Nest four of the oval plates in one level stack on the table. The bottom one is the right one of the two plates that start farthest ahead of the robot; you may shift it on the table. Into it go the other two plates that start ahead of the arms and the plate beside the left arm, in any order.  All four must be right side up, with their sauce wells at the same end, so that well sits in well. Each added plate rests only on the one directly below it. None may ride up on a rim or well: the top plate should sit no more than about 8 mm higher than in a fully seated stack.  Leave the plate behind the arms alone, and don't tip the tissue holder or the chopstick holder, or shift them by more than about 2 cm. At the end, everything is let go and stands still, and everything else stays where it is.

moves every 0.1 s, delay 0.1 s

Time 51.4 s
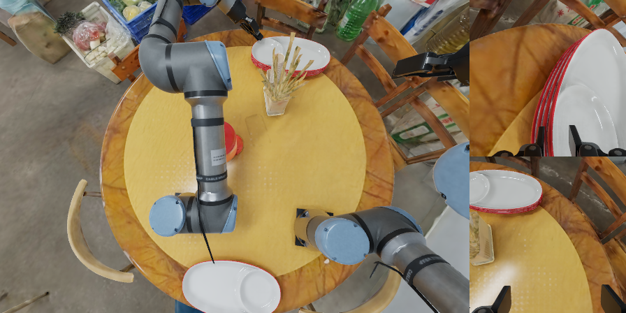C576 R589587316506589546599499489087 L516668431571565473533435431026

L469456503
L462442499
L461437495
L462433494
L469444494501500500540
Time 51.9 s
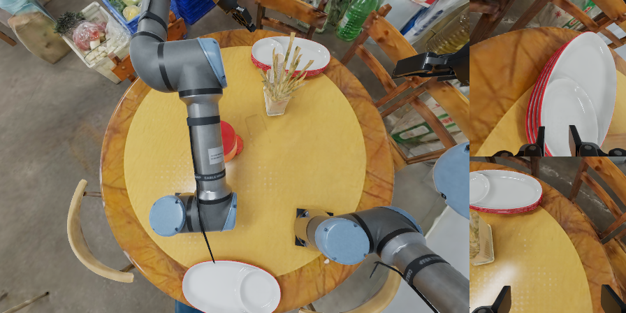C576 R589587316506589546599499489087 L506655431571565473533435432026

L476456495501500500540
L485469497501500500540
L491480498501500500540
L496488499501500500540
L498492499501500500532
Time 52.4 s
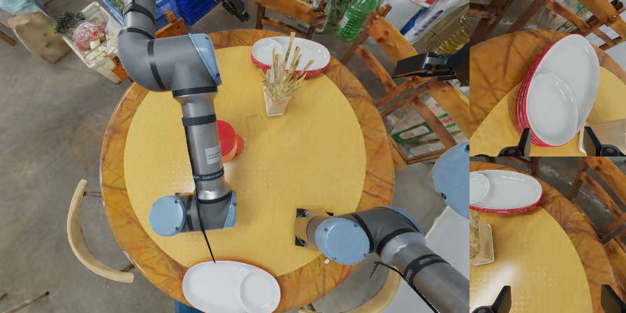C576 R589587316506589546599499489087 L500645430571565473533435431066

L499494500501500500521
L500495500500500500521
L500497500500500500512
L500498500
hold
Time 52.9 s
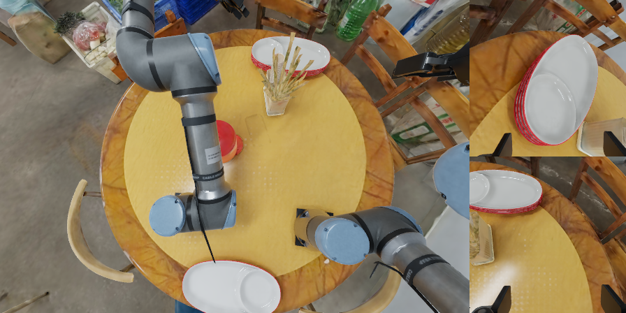C576 R589587316506589546599499489087 L500643430571565473533435431087

hold
hold
hold
hold
hold
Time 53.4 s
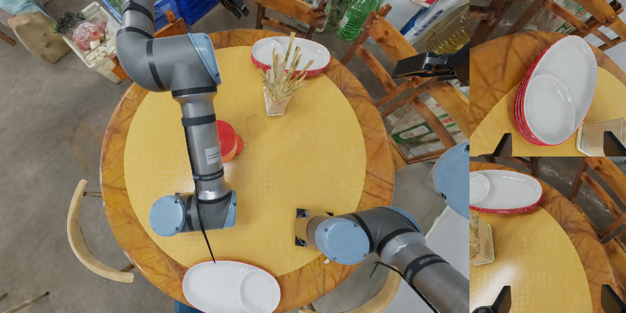C576 R589587316506589546599499489087 L500643430571565473533436431087

hold
hold
hold
hold
hold
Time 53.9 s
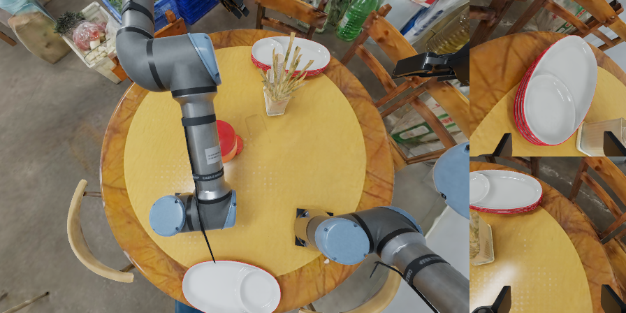C576 R589587316506589546599499489087 L500643430571565473533436431087

hold
hold
hold
hold
hold
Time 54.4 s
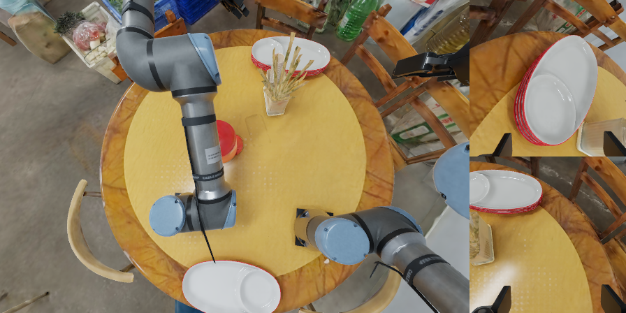C576 R589587316506589546599499489087 L500643430571565473533436431087

done
